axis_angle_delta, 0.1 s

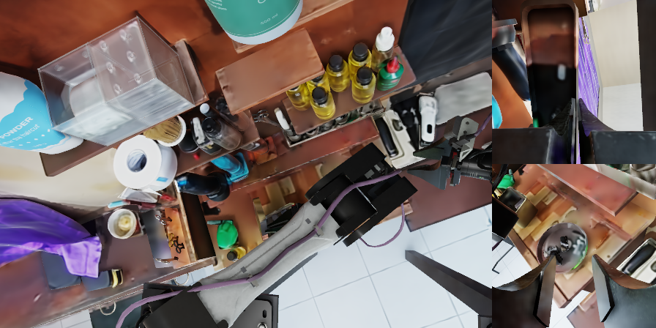R 282 -106 176, 23 95 -24, 90 -29 -32, 41. L 124 202 213, -28 88 -38, -95 -20 25, 3. Camera 147 20 1070, 14 28 -95, 4 -96 -27

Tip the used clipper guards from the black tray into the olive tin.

right position: 0.0 0.0 0.0; rotation: 0.11 -0.99 0.12 0.1; gripper: 4.0
left position: 0.3 -1.5 -0.6; rotation: -0.29 -0.80 0.53 9.3; gripper: 0.0
